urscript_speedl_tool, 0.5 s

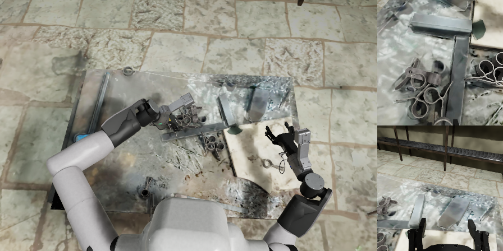R 364 898 397, -21 29 93, 97 -1 22, 70. L -30 1048 479, 41 88 23, 43 3 -90, 36. Camera 1132, 2 91 41, 100 -2 0

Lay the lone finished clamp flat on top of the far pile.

speedl(in_tool([0.000, 0.000, 0.000, 0.00, 0.00, 0.00]), a=5) # right
rq_move(0) # right
speedl(in_tool([0.027, -0.037, 0.018, 0.01, 0.00, -0.15]), a=5) # left
rq_move(255) # left
